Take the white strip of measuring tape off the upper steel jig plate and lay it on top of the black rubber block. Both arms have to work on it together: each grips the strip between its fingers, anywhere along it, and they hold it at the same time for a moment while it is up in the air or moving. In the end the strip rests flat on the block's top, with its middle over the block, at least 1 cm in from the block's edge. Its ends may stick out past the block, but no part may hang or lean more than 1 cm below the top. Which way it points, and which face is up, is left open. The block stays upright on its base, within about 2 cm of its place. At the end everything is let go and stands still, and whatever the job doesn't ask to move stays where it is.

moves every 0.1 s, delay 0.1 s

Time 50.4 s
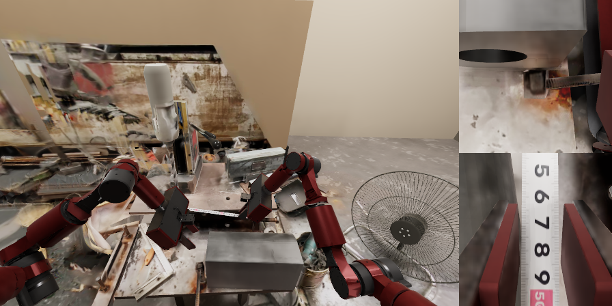C532 R513644377451587508516501599015e574622309 L474637346550587498496500400051e379614317 E500532

R508501490500499500500
R509500490
R509500489
R510500489500499500500
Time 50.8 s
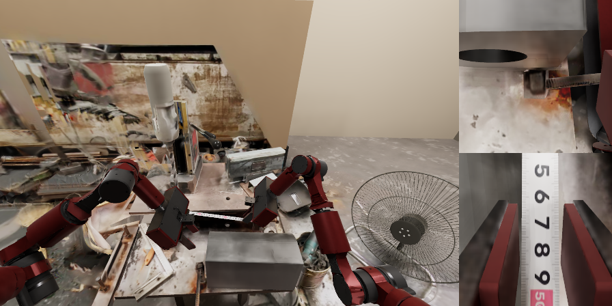C532 R516645372451587507515500599015e576625307 L474637346550587498496500400051e379614317 E500532

R509501490
R509500491e500506494
R509499490500499500500e500506494
R509499490
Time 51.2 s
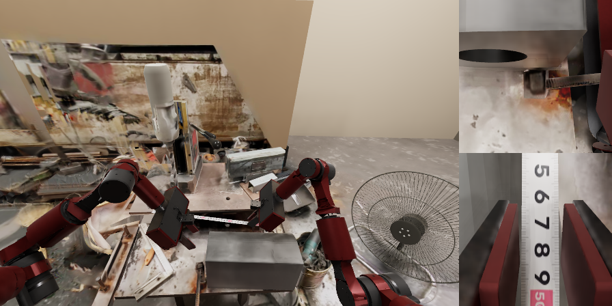C532 R521644368450587507514501599015e577628305 L474637346550587498496500400051e379614317 E500532

R510499490
R509499491500499500500
R513492487
R518485482500498500500
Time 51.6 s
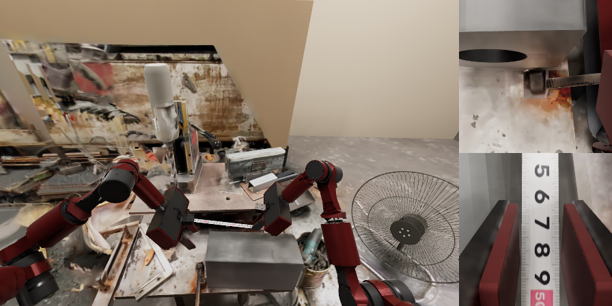C532 R524643364450587506513500599015e579630303 L474637346550587498496500400051e379614317 E500532

R516490485
R512497490
R511499491
R511499491500499500500
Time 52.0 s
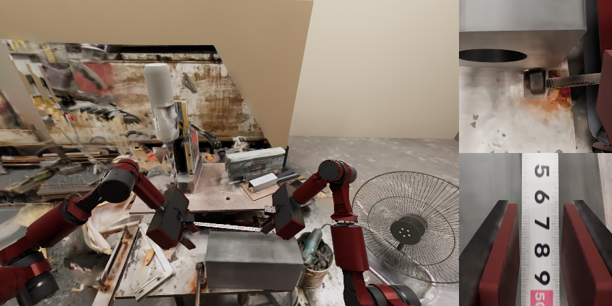C532 R530640358450587505511500599015e582632302 L474637346550587498496500400051e379614317 E500532

R510500492
R510500492
R510500491500499500500
R511501491
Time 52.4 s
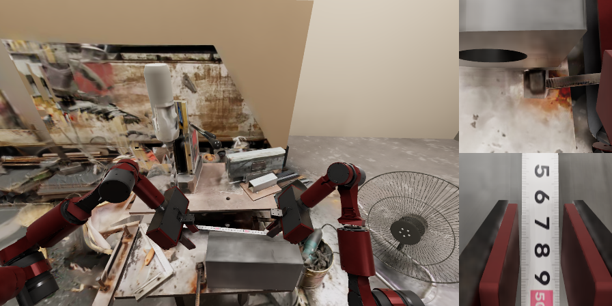C532 R535640354450587505510500599015e584634300 L474637346550587498496500400051e379614317 E500532

R511500491500499500500
R510500492
R511500493501499500500
R512500492
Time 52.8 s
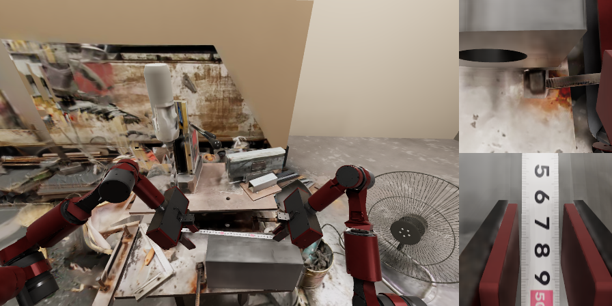C532 R539640351450587504509500600015e587635299 L474637346550587498496500400051e379614317 E500532

R512501492500499500500
R511501492
R511500493500499500500
R511500493
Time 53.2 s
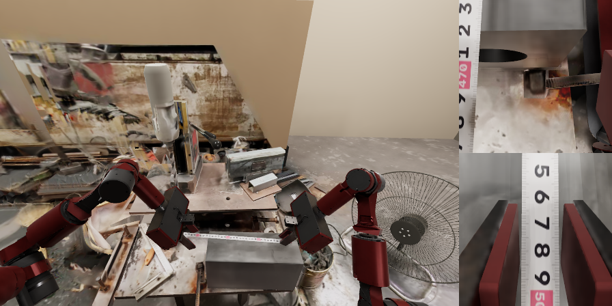C532 R544640347450587504508500600015e590637297 L474637346550587498496500400051e379614317 E500532

R512500493500498500500
R513500494
R513500494
R511500494500499500500
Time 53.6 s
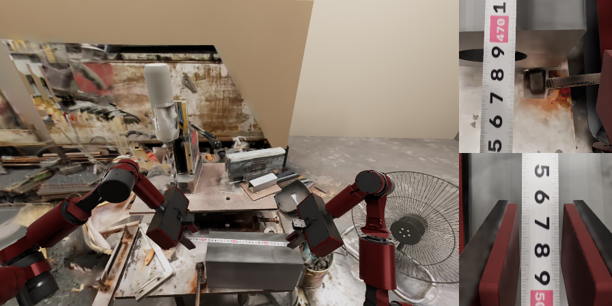C532 R549640345450587503506500600015e593638296 L474637346550587498496500400051e379614317 E500532

R514494496
R519488499
R520486499
R519486499
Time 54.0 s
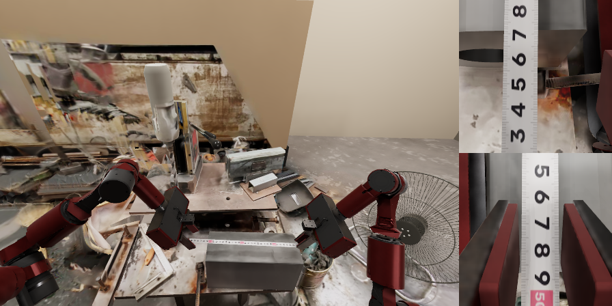C532 R556637343450587502505501600015e597637297 L474637346550587498496500400051e379614317 E500532

R515487500e516493508
R510489500e516493508
R505494500
R502498500
